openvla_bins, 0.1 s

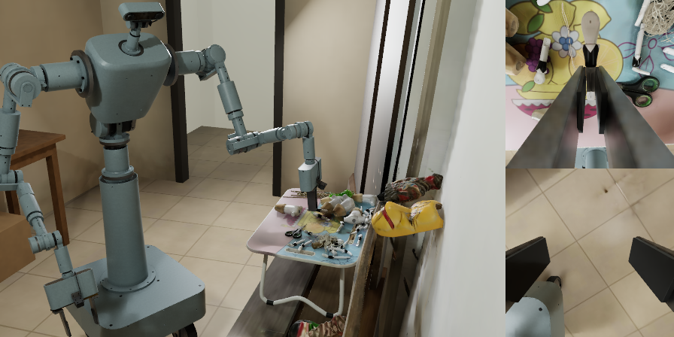R -568 525 1648, 24 97 8, -77 24 -59, 88. L 226 146 1862, 10 95 30, -40 32 -86, 9. Base. Camera 855, 0 -94 -34

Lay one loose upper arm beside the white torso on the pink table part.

128 128 128 128 128 128 254 127 129 131 129 128 126 0 128 128 128
